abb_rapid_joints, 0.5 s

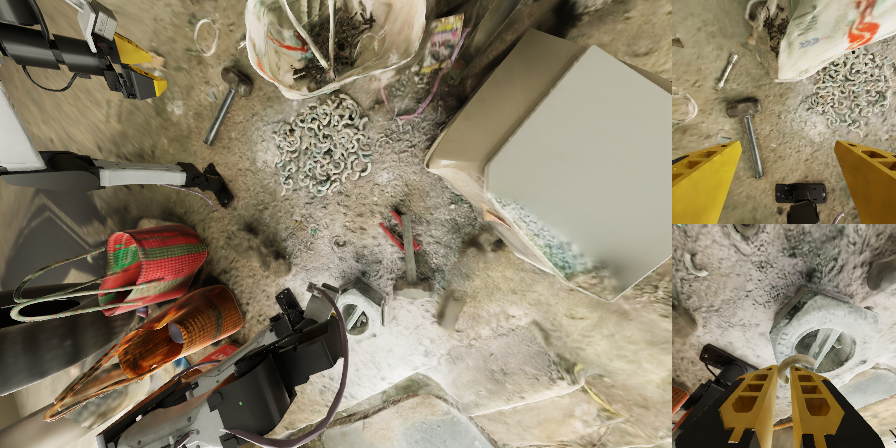R joints -9 79 67 -82 1 -46, 205 -343 136, -5 0 -100, 61 -80 -3, 10. L joints 13 77 100 -84 6 12, 274 356 304, 49 1 -87, -1 -100 -1, 94. Camera 502 -281 573, -30 22 -93, 73 -58 -37
T_ROB_R: MoveAbsJ [-8.5,78.6,67.0,-81.6,0.9,-45.8], vmax, fine, tool0;
T_ROB_R: g_MoveTo 10.5;
T_ROB_L: MoveAbsJ [13.4,76.8,99.5,-84.3,6.3,12.4], vmax, fine, tool0;
T_ROB_L: g_MoveTo 94.0;

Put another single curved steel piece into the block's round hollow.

T_ROB_R: MoveAbsJ [-15.5,81.3,59.7,-69.4,0.6,-62.0], vmax, fine, tool0;
T_ROB_R: g_MoveTo 5.1;
